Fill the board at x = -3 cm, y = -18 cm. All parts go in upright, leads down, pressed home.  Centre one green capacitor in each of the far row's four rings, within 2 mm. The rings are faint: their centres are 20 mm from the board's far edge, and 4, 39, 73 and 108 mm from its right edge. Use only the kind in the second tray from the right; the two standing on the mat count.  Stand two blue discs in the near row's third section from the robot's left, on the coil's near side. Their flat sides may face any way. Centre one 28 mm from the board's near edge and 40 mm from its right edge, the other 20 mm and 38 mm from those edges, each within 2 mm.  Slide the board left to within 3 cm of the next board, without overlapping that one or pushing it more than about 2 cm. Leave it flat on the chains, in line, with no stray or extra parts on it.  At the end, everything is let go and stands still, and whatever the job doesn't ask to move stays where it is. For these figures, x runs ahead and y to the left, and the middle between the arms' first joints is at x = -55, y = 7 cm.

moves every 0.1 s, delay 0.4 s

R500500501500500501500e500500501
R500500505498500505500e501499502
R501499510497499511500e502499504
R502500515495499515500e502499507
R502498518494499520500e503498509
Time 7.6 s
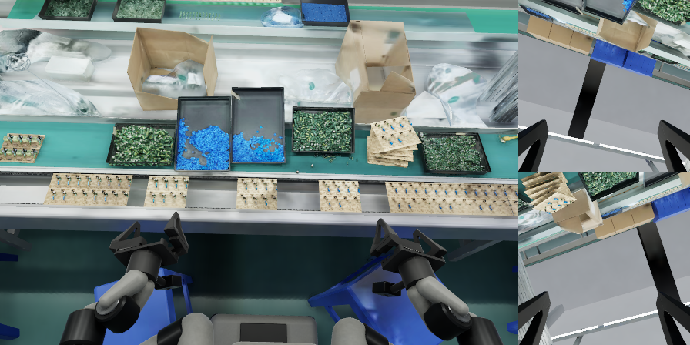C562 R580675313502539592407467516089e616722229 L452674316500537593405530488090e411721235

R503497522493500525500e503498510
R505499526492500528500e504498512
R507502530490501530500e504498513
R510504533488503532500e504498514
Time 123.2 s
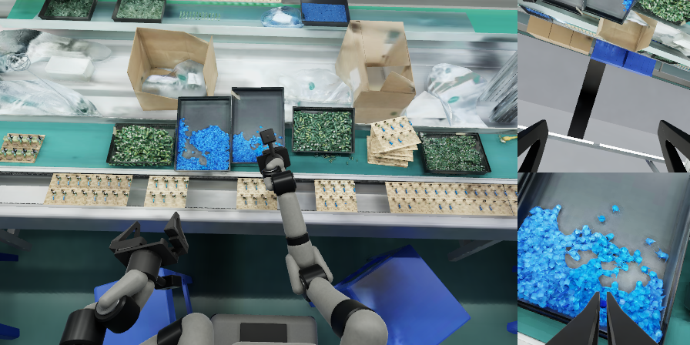C562 R516754407479563575592488536006e548742296 L452674316500537593405530488089e411721235

R524490497501485487500
R524492496501485487500
R524492495501485487500
R525493494500485487500
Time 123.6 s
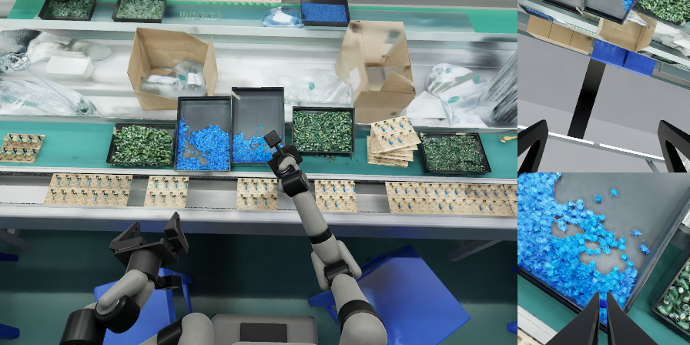C562 R525753405476568569579472554006e566737298 L452674316500537593405530488089e411721235

R525494494500485487500
R525494494501485487500
R525494492501485486500
R526495491500486486500
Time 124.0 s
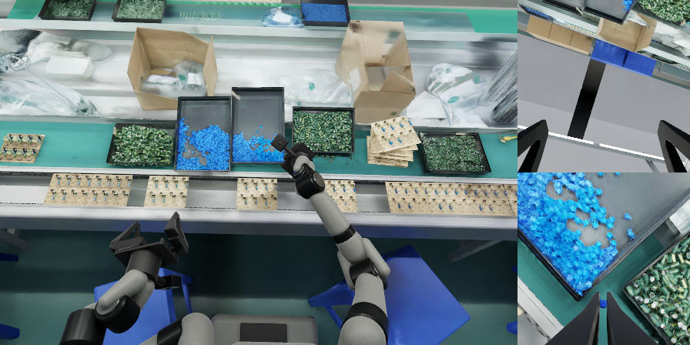C562 R535752403475573564560460569006e581728296 L452674316500537593405530488089e411721235

R527494492501486486500
R526495492501486486500
R525497490501485486500
R524497489501485486500
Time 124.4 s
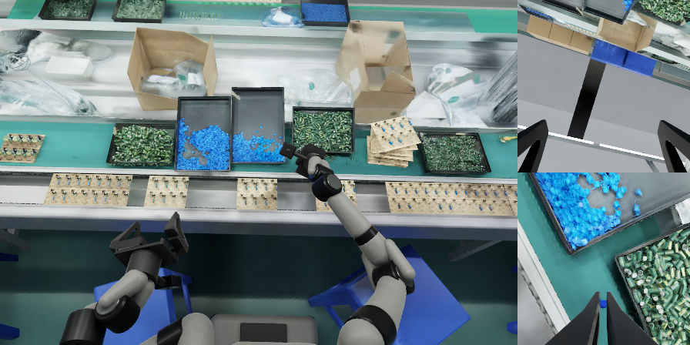C562 R544752399475578558536452580006e593719292 L452674316500537593405530488089e411721235

R524497488500486486500
R523497488500486486500
R521497488501485487500
R521498487500485486500
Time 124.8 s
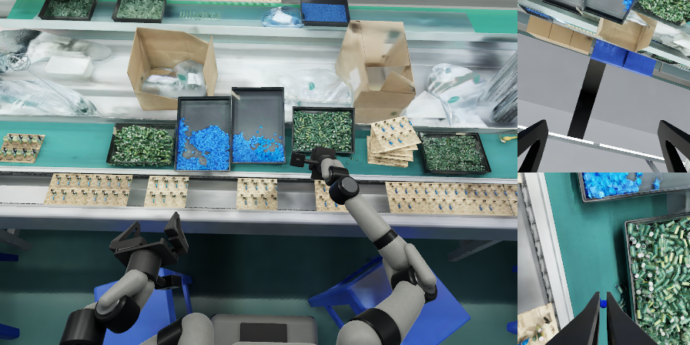C562 R554752395478582553509447584006e601712287 L452674316500537593405530488089e411721235

R521500485500486486500
R519499486500486486500
R519499485500485486500
R518499485500485486500
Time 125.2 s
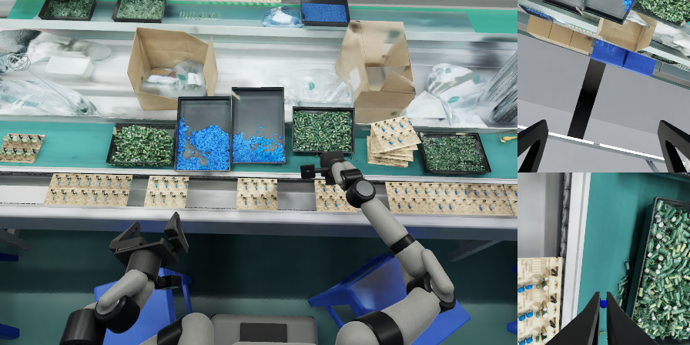C562 R563753390483585549482448584006e606706282 L452674316500537593405530488089e411721235

R517499485500486486500
R515500485500486486500
R513500485500485486500
R513500484500486486500
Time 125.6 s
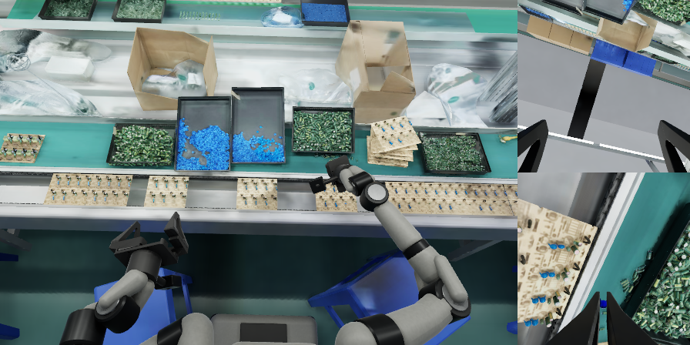C562 R570753384489588546456454577006e610701277 L452674316500537593405530488089e411721235

R512499485501486487500
R510499485501485487500
R509499486501485487500
R506499487501485487500
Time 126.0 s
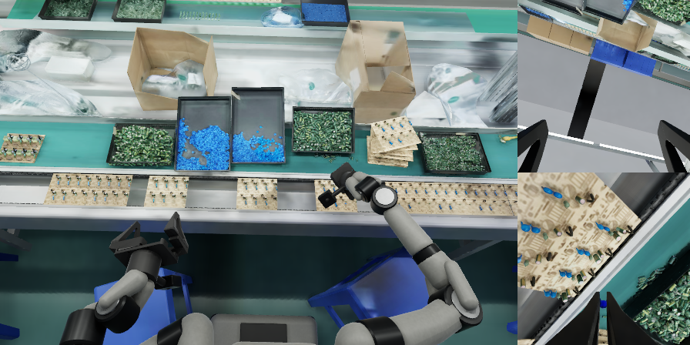C562 R575755377496590543434465566006e612696273 L452674316500537593405530488089e411721235

R505500488501485487500
R504500488501485487500
R503501487501485488500
R503501487501485488500
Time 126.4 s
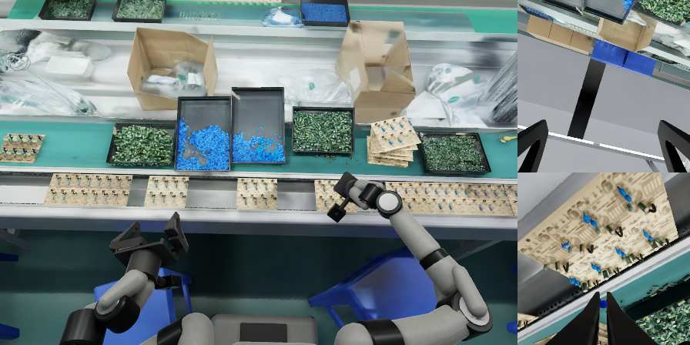C562 R580756370505590543414482549006e614693270 L452674316500537593405530488089e411721235

R503505488501487489500
R502508489500490492500
R500509490500492494500
R500507493500494496500
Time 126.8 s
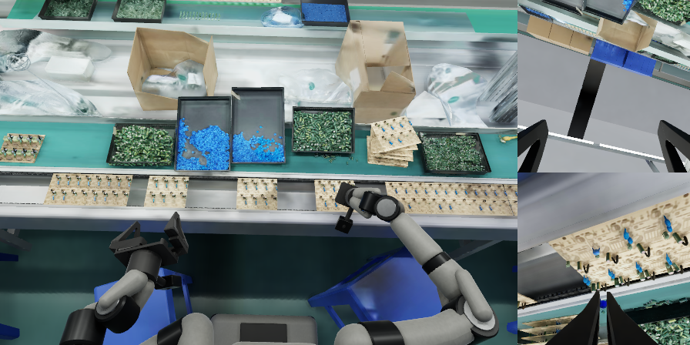C562 R582758365513588545405498530006e614691267 L452674316500537593405530488089e411721235

R498508496500497498500
R498507500
R497508500
R497507501
